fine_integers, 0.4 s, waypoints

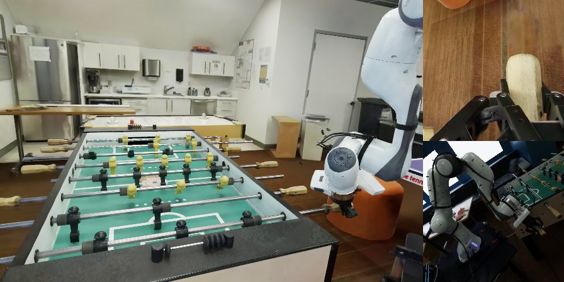R 385 -356 68, 2 -71 -71, -75 45 -48, 35. Camera 257 596 500, 60 -76 -25, -78 -63 6
38467,-35573,6768,11110,-24135,10166,3513

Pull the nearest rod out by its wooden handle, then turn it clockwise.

35775,-39313,6956,10918,-23893,10103,32
